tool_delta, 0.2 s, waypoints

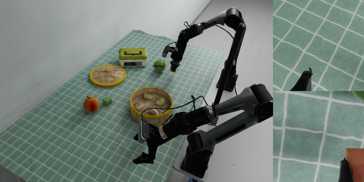R 232 790 1134, -12 99 5, 33 -1 94, 31. L 6 737 513, -72 70 0, 1 0 100, 99. Camera 840, 0 65 76, 100 -1 0

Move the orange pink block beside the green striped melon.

R498500525500500500494 L500500500500500500501
